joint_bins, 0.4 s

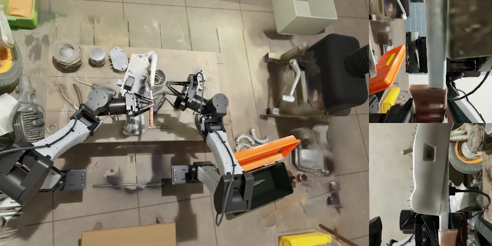R joints 2 69 32 36 -63 91, 302 -121 516, 42 91 -1, -3 1 -100, 86. L joints -37 88 40 46 48 -90, 254 -64 492, 10 -99 -2, 2 -2 100, 28. Camera 28 21 1278, 19 -25 -95, -4 -97 24

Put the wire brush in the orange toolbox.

143 136 132 134 144 128 224 128 128 128 128 129 128 0
